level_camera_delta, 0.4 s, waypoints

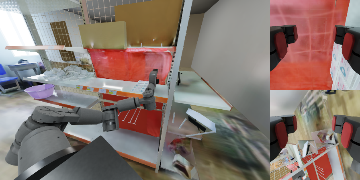R 501 236 -248, 51 64 58, -44 77 -46, 106. L 209 284 911, 30 6 95, -7 100 -4, 106. Base. Head 40 26. Camera 376, 0 43 90, 100 0 0

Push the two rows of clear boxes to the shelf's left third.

R500500500 L479500507500500500500 B500500499
